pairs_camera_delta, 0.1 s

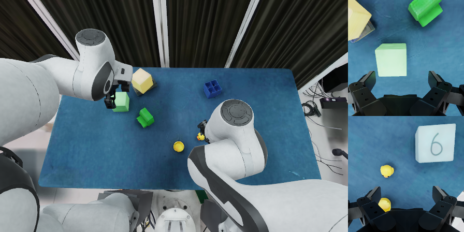R 138 103 711, 1 34 94, 56 78 -29, 85. L -245 -81 765, -12 36 93, 0 93 -36, 85. Camera 826, -1 -36 -93

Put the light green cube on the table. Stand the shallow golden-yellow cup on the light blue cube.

R: position x=-53 y=+4 z=+23 rotation rx=-1.5 ry=+0.9 rz=+2.3 grip=-5 | L: position x=-7 y=-8 z=+31 rotation rx=+0.0 ry=-1.8 rz=-0.5
